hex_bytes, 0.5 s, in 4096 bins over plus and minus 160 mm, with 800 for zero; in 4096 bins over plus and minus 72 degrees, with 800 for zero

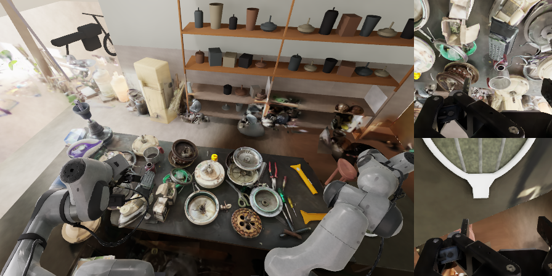R 947 985 607, 12 96 24, -89 -1 46, 88. L -351 718 457, 3 88 47, -100 1 4, 88. Camera 1111, 0 71 71, 100 0 0

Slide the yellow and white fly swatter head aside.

90B66CA6A80B81B808000800800800800800800000
